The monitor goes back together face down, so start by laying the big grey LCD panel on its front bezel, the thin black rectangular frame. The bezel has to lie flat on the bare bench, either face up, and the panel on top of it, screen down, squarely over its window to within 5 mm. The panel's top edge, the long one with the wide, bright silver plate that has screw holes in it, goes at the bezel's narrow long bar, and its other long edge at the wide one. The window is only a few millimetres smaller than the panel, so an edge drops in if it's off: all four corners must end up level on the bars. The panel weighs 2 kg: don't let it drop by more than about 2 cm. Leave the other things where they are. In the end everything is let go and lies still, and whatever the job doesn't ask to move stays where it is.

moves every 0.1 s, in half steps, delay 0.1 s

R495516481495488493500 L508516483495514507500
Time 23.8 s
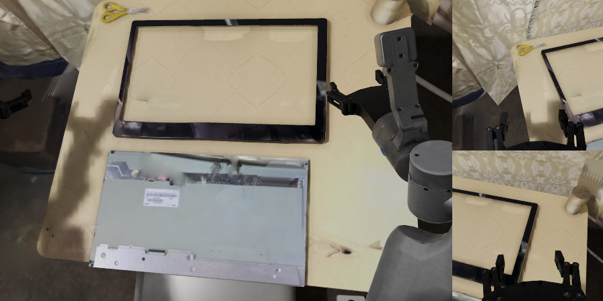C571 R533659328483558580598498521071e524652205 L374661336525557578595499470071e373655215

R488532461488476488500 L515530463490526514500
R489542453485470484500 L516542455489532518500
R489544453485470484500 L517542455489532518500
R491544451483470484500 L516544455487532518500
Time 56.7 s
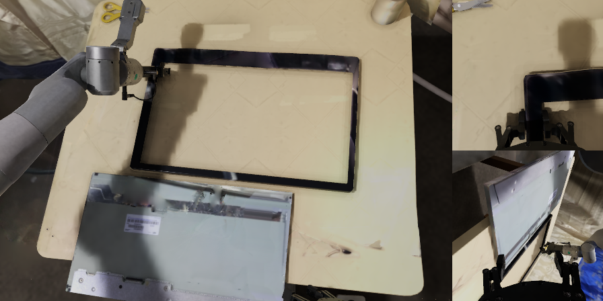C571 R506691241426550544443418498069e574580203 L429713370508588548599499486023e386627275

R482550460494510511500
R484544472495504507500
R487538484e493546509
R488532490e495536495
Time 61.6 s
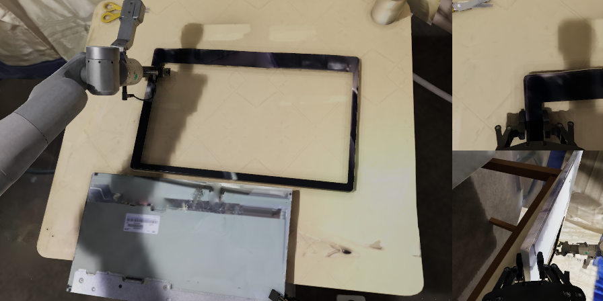C571 R496708240426547549450414507019e572603218 L429713370508588548599499486023e386627275

R501480506
R498490502
R496496499
R496498499
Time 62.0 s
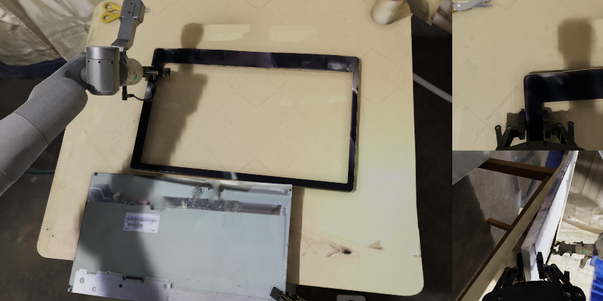C571 R496705241426546548450413506018e573599217 L429713370508588548599499486023e386627275

R496498499
R496498499
R496498499
R496498499
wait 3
R501484508500498500490
R504468516500496500490
R513450530502494500490
R516440540502492500490
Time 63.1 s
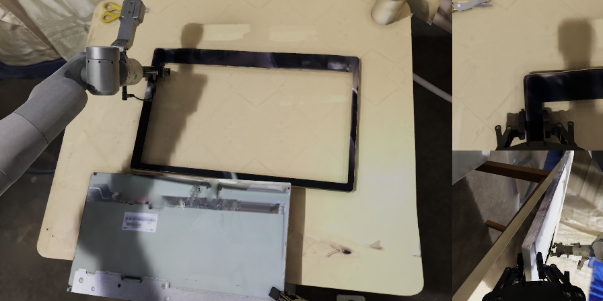C571 R496701242424546546451413506017e574595215 L429713370508588548599499486023e386627275

R515458534
R516462540504496497490
R517454544502492498490
R517458544504494499490
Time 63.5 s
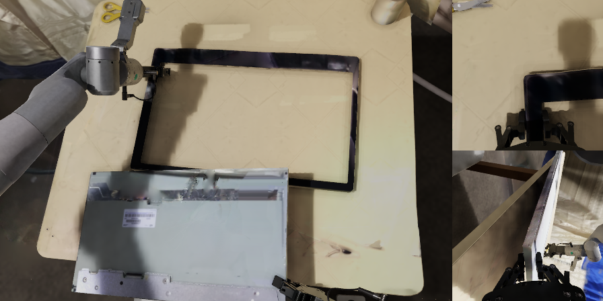C571 R498692248421546541451413503015e575586210 L429713370508588548599499486023e386627275

R518462550504492499490 L503500491
R519458558502488498490 L504500483
R518462554504492497490 L504502483
R519468558504492499490 L505502469500502500490
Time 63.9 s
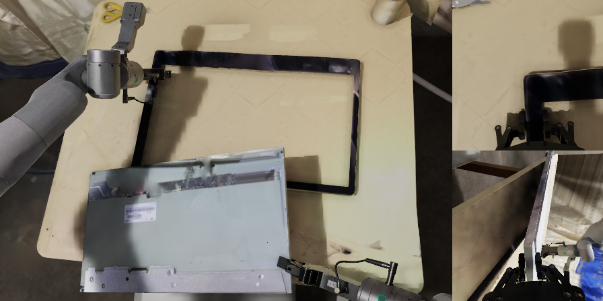C571 R500684256418546534450413499014e575581206 L429713368508588548599499486023e384628274

R522470563502488500490 L509500452
R519476558504492499490 L506502461
R517480558504490499490 L510500456500504498490
R518480566502486500490 L511500440
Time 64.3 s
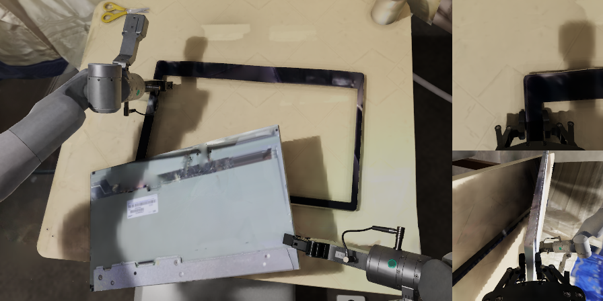C571 R503679265416547527450413495013e575581206 L431713361508587548599499484023e378631270

R515482556504492499490 L509502454
R513488547504496501490 L510502458500504498490
R514492542502494502490 L509500454
R513490545502494500490 L509502452
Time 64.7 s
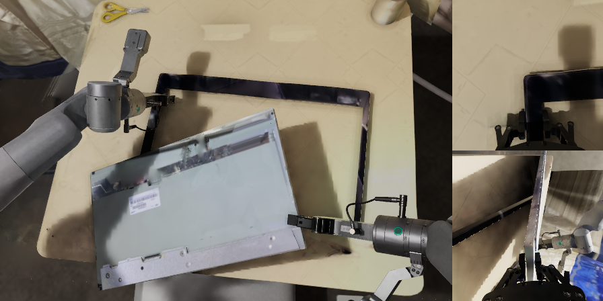C571 R505678273414546521451413491013e575584211 L433713351510587548598499482023e373634266

R509492531 L508500473
R508492525 L505500479500502500490
R508494523502500502490 L503500477
R508492525 L503500477e495514481
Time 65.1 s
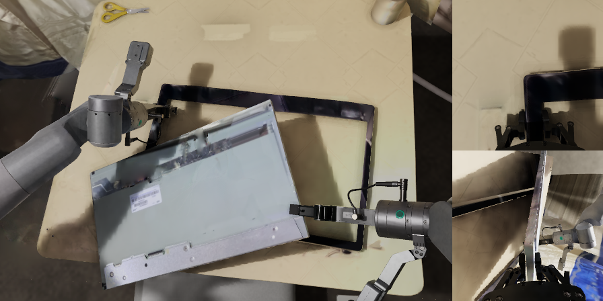C571 R506677277413547518451413489013e575586214 L434713345510587548598499481023e370636262

R507492521 L505500481e499514482
R507492519502500500490 L506500483
R507492519 L504500489
R507494517 L501500492500502500490
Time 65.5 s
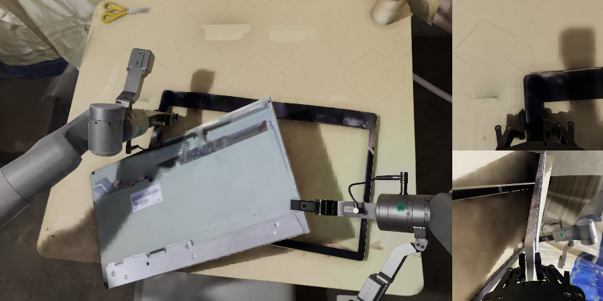C571 R506677279413547517451413488013e575587215 L435713341511587547598499480023e369638260

R506494515 L500500490
R507494517 L502500488
R507494517502500502490 L502500488
R504492516 L501500494
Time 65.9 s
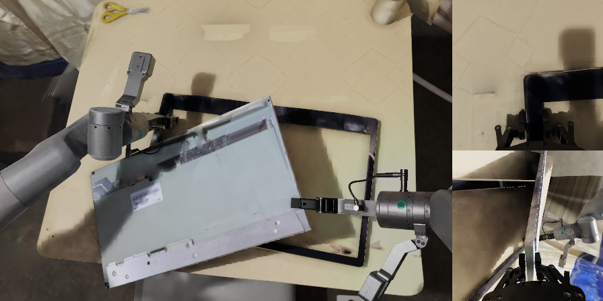C571 R506677280413547516451413488013e575588216 L435713339511587547598499479023e368638259

R504492514
R504492512
R504492512
R504492512
R503494510
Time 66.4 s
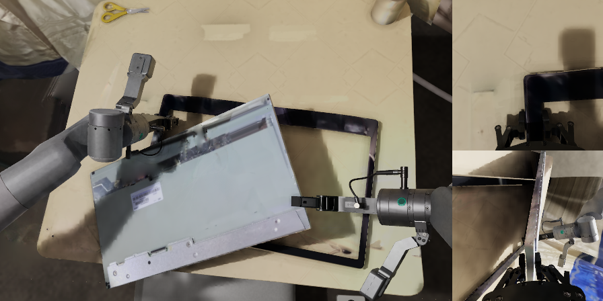C571 R506677281413546516452413487013e575588216 L435713339511587547598499479023e368639258

R503496506
R503498504
R503498504
hold
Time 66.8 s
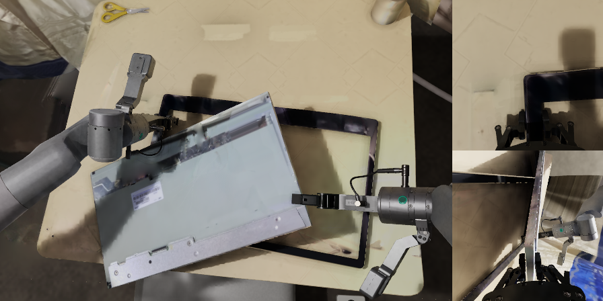C571 R507677281413546517452413487012e575588216 L435713339511587547598499480023e368639258

hold
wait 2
R504510501
R509522505500502500490
R511544506
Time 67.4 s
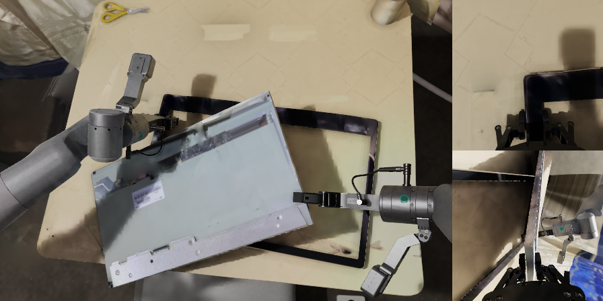C571 R507677282413546518452413487013e575589217 L435713339511587547598499480023e368639258

R515560506
R515570506498496498490
R513574504498496498490
R508572499493498497490
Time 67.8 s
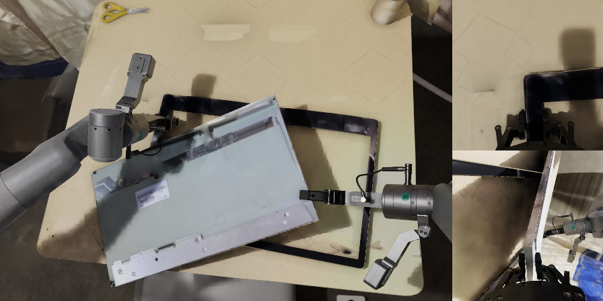C571 R511688285413545518452413487014e573594224 L435713339511587547598499480023e368639258

R505568493489500496490
R500544490491498497490
R499538490
R499540490500498500490
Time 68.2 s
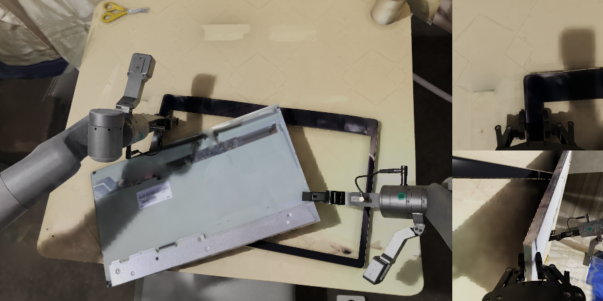C571 R513698286413547516451413491015e571601230 L435713339511587547598499480023e368639258

R498542488
R498534486500498500490
R498530488
R496526488500498500490
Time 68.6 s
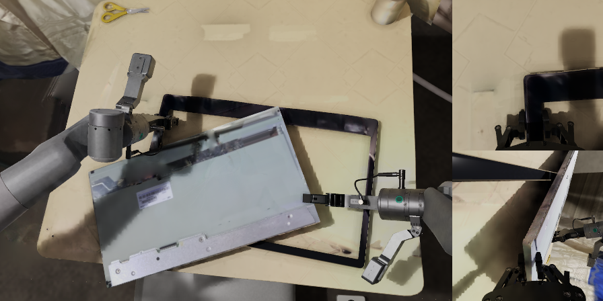C571 R513703286413546517452413489015e569604232 L435713339511587547598499480023e368639258

R496524488
R496522486500498500490
R496522488
R496520488
